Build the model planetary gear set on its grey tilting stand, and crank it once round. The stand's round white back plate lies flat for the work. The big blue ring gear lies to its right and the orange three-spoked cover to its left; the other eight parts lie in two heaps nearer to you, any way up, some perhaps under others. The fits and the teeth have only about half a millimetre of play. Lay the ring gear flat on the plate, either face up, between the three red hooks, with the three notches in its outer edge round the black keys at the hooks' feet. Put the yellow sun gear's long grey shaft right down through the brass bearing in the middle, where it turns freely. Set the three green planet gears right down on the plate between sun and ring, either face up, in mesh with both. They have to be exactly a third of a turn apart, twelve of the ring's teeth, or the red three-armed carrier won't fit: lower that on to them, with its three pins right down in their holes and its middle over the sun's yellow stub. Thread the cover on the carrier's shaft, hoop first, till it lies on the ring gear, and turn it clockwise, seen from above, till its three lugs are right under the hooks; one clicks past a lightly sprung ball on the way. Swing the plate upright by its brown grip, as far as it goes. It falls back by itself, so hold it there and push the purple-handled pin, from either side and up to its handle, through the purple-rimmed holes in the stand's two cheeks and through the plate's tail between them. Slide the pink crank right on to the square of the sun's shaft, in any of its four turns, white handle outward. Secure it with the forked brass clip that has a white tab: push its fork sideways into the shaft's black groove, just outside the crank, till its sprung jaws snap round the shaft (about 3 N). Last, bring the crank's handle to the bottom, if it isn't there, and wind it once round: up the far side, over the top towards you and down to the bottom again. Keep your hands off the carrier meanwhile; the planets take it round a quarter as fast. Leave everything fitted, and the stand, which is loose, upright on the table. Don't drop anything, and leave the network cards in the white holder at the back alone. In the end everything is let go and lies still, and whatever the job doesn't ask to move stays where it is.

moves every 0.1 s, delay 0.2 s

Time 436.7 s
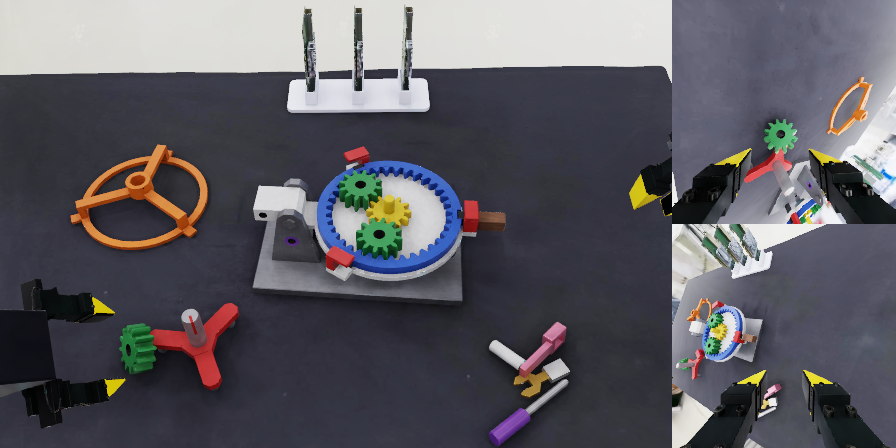C549 R576629370458589519591540512039e648529251 L433650344535579550477456587063e358530254

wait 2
L497512506
L494525511498500501500
L499532512497500501500
L505529513
L508523509
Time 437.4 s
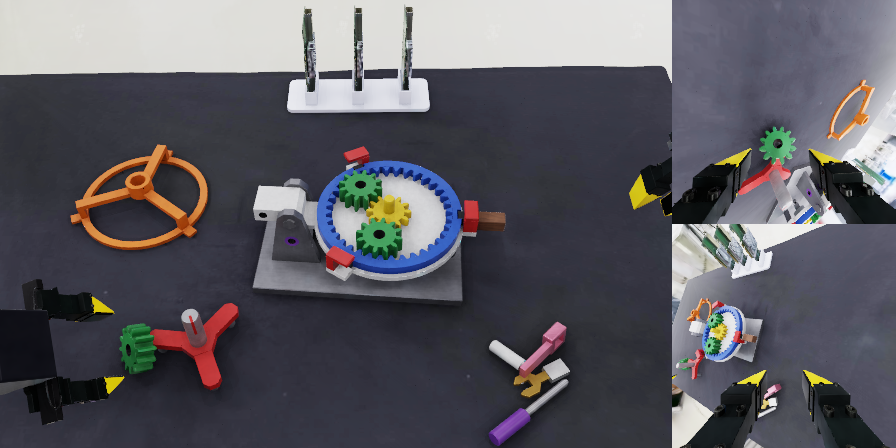C549 R576629370458589519591540512039e648529251 L431654347534579550477455586063e357533258

L508519507
L505511504499500500460
L503506501499500500460
L501502500499500500460
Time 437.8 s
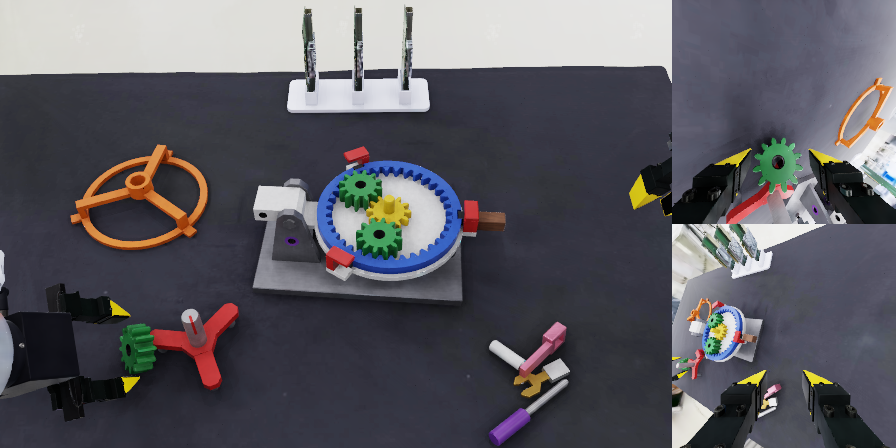C549 R576629370458589519591540512039e648529251 L433661350534580550477456587058e359538268

L500502499499500500460
L500502499499500500460
L501495499
L500488499
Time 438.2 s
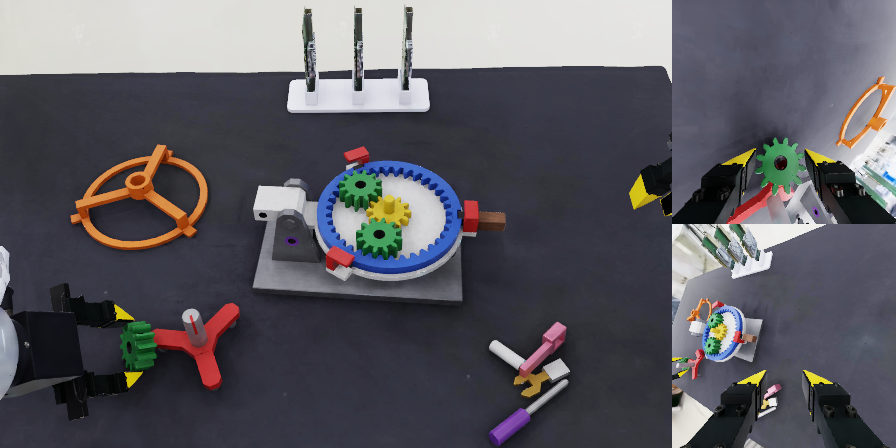C549 R576629370458589519591540512039e648529251 L434662351534580550477456587053e359538268

L500478500
L500471502
L500478502
L500488502
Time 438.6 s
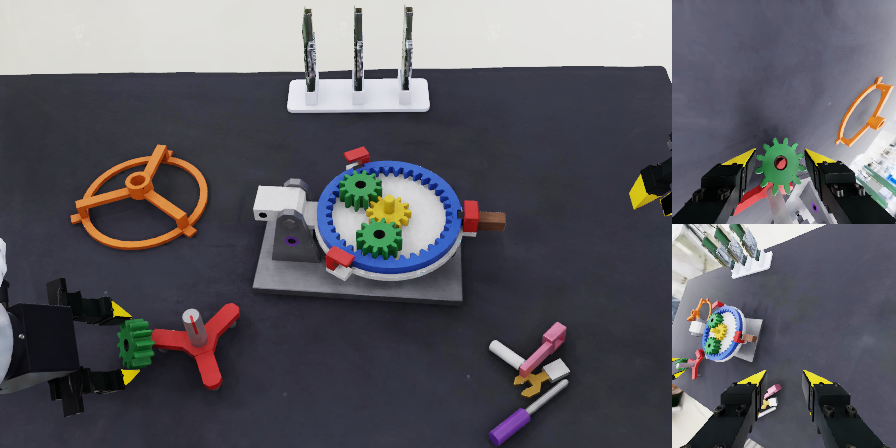C549 R576629370458589519591540512039e648529251 L434658350534581548477458588053e360535265

L500497500
hold
hold
L500476500501502501490
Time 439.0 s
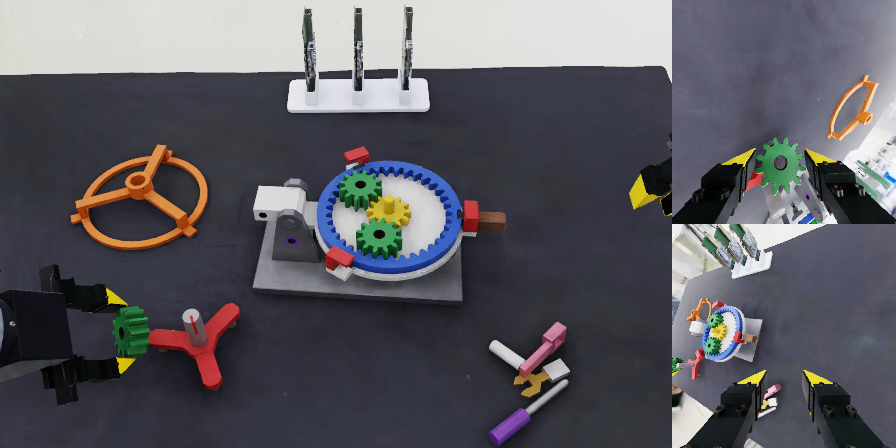C549 R576629370458589519591540512039e648529251 L434654350534580549477457587053e360531259

L500452500502503502490
L505438508507507503490
L512439513509512505490
L518461515509515506490
L523477518510517506490
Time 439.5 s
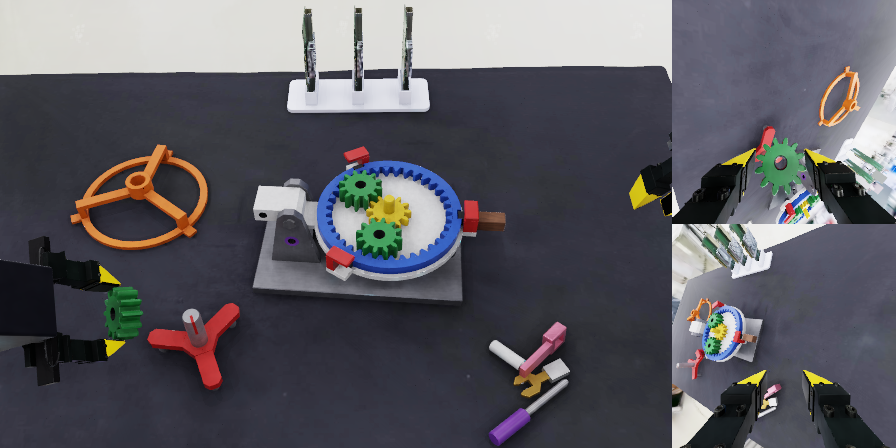C549 R576629370458589519591540512039e648529251 L435641349535581546486455588053e360525248

L526494515508517506490
L527501513507517507490
L527502513507517507490
L527502513506517507490
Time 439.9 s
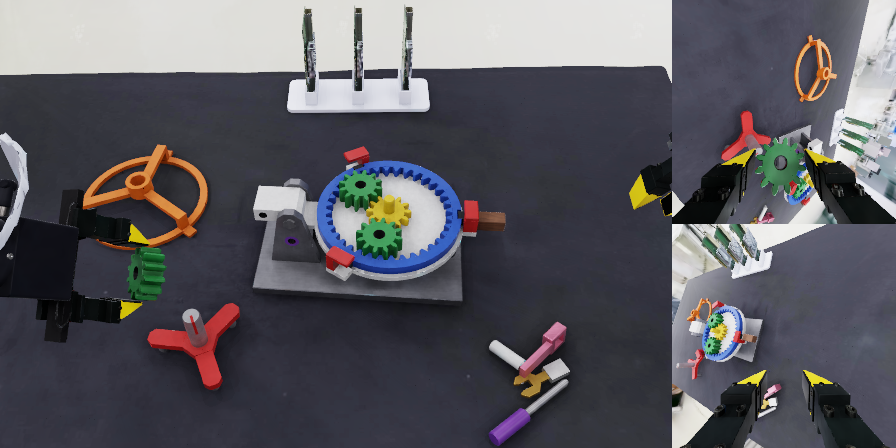C549 R576629370458589519591540512039e648529251 L444632355539579548512444582053e361525248

L527502513506517507490
L527501514507517507490
L528501514507517506490
L528501514507518506490
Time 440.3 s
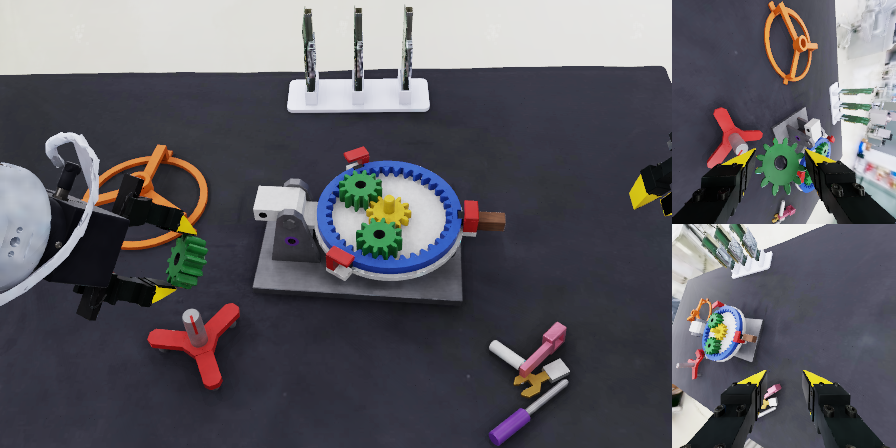C549 R576629370458589519591540512039e648529251 L454632359542578546538439570053e363527256

L527502513506517507490
L527501514506517507490
L527500514507517507490
L528499514508517506490
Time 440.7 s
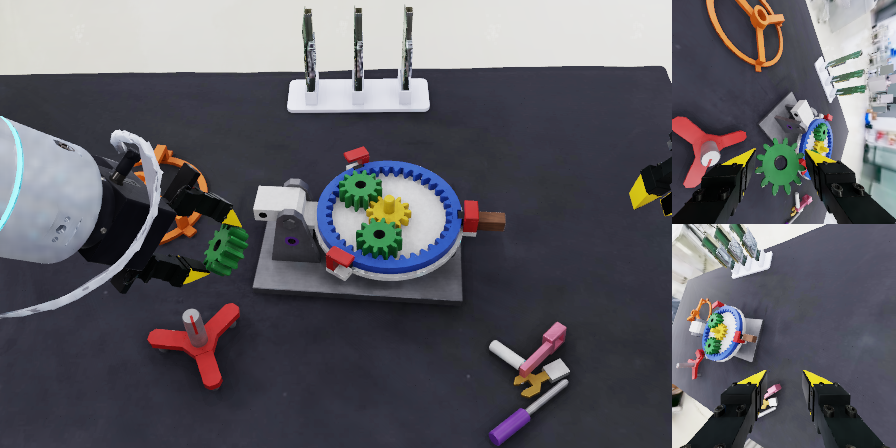C549 R576629370458589519591540512039e648529251 L463633364545579542560438551053e365530264

L528501514507517506490
L528501514506517506490
L528500514507517507490
L528499514507517507490
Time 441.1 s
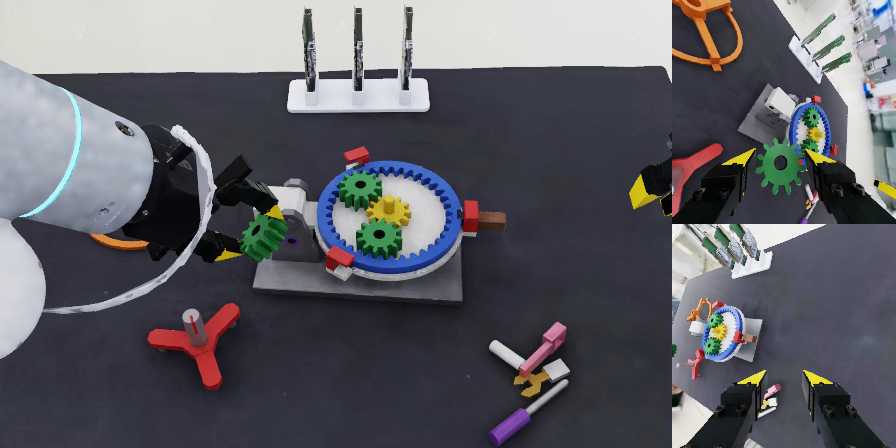C549 R576629370458589519591540512039e648529251 L473633369547579538576441527053e368534272

L528500514507517507490
L530498515508517506490
L530498514507518506490
L530499513507518506490
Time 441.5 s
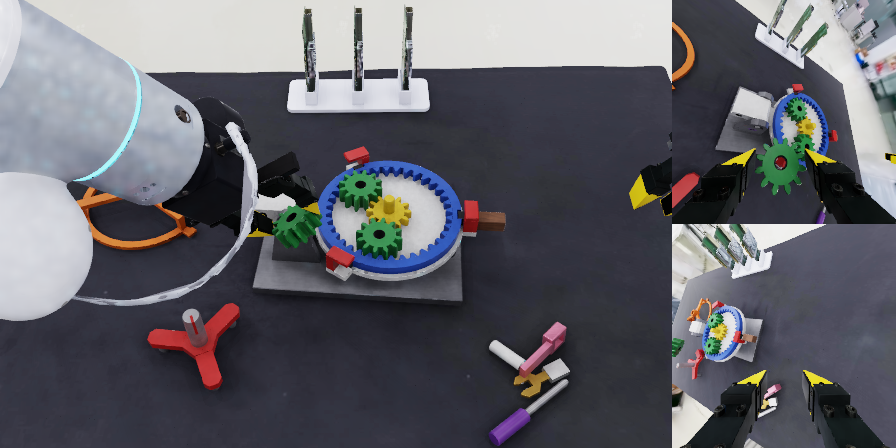C549 R576629370458589519591540512039e648529251 L483633373548581535586449501053e372537279

L529499515507517506490
L528500514507516506490
L529499514507516506490
L530499513507517507490
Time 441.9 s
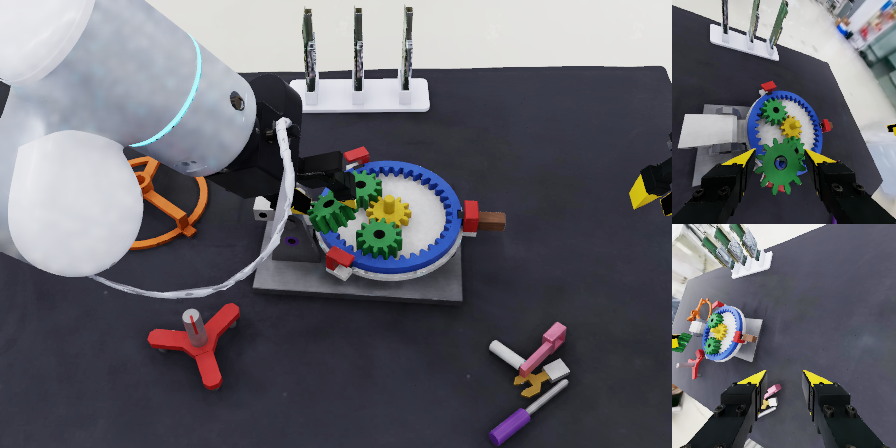C549 R576629370458589519591540512039e648529251 L493633378548582530587459474053e378541286

L531498513507517507490
L531497514507517506490
L531497514508518506490
L531499514508517506490
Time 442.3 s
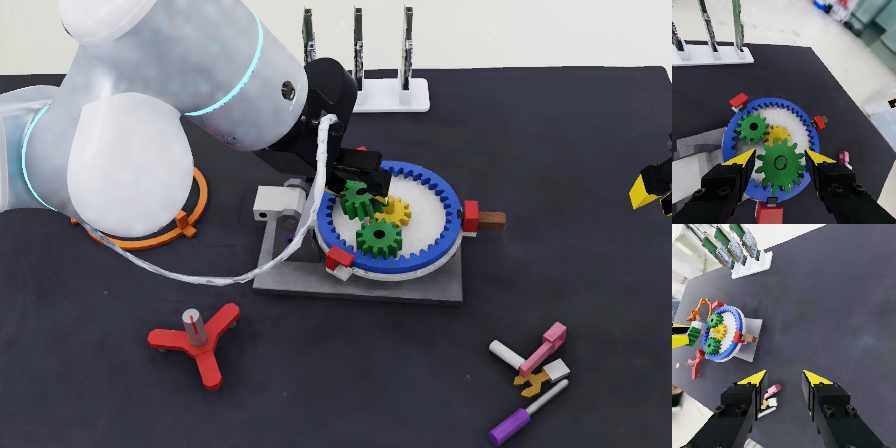C549 R576629370458589519591540512039e648529251 L502634383546585527581472449053e384544293

L531499513507517506490
L531499512507517506490
L530499513507516506490
L528501511506515506490
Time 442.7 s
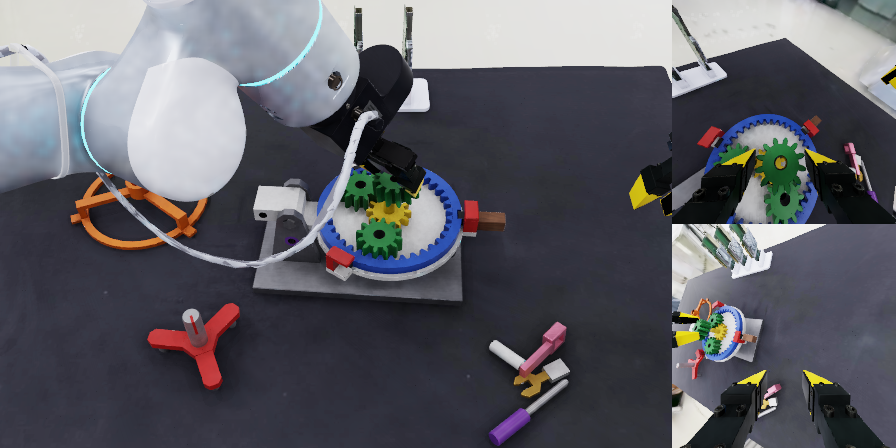C549 R576629370458589519591540512039e648529251 L512634387544586524567486427053e392548298

L521501508504510504490
L512506504502505501490
L505511501501503501490
L502514500
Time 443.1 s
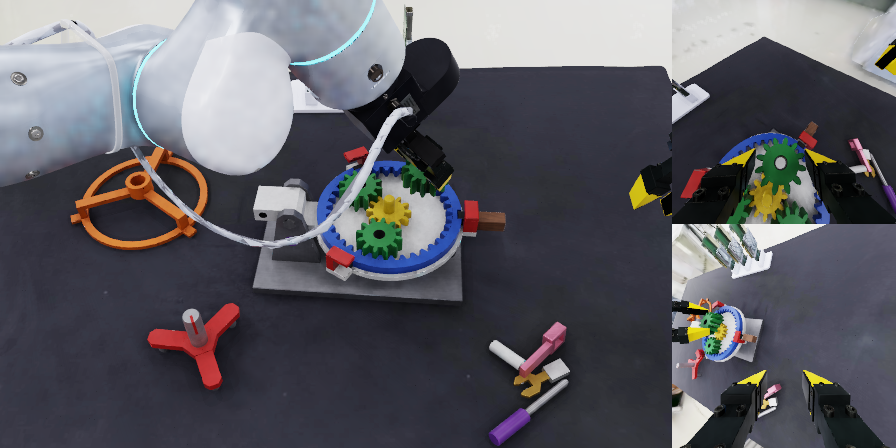C549 R576629370458589519591540512039e648529251 L520634391542588523554496416053e400551302

L501513501501501501490
L500512501
L499510500500501500490
L499510500
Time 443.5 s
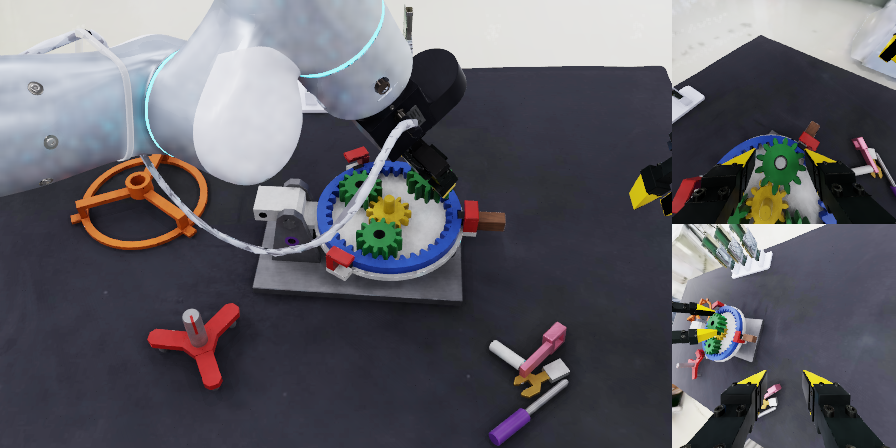C549 R576629370458589519591540512039e648529251 L521637391542588523552498414053e401553303

L500509500500501500490
L501509499
L501508499500501501490
L500506500
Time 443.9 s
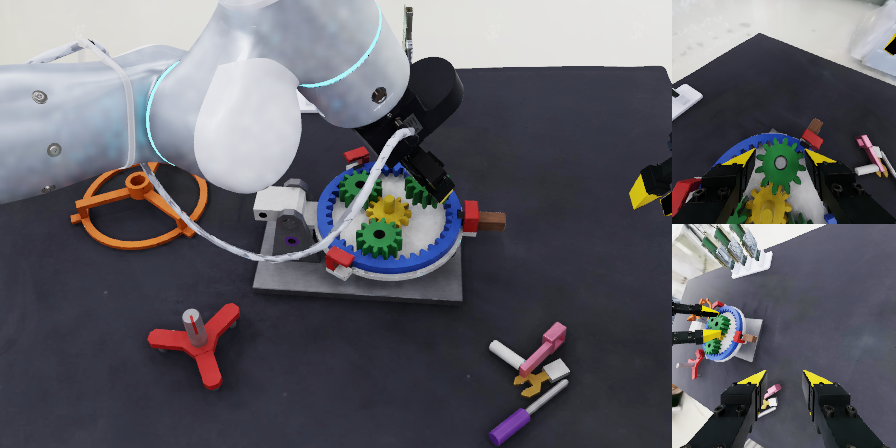C549 R576629370458589519591540512039e648529251 L521640391542588523551498414053e401554304

L500504500
hold
hold
hold
